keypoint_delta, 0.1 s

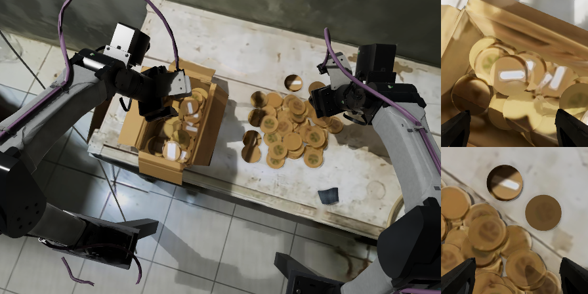R 262 683 281, -15 90 40, 94 1 34, 65. L -129 671 265, 45 89 8, 16 1 -99, 68. Camera 787, -1 98 21, 100 1 0

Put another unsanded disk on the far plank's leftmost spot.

R500500500504500501496500498 L524527507494502503494503494
